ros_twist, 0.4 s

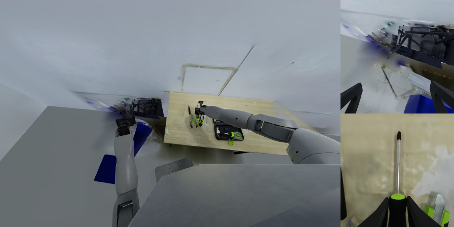R 566 -373 25, 38 -14 -91, -35 -94 0, 25. L 592 301 187, 77 11 -63, 1 -99 -16, 89. Base. Head -15 62. Camera 172 41 911, 45 -12 -88, -26 -97 0

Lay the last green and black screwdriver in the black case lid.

right_twist: {linear: {x: -0.016, y: 0.019, z: 0.038}, angular: {x: 0.01, y: 0.03, z: 0.01}}
right_gripper: {position: 0.000}
left_twist: {linear: {x: 0.000, y: 0.000, z: 0.000}, angular: {x: 0.00, y: 0.00, z: 0.00}}
left_gripper: {position: 0.089}
cmd_vel: {linear: {x: 0.000, y: 0.000}, angular: {z: 0.000}}
head: {pan: 0.00, tilt: 0.00}
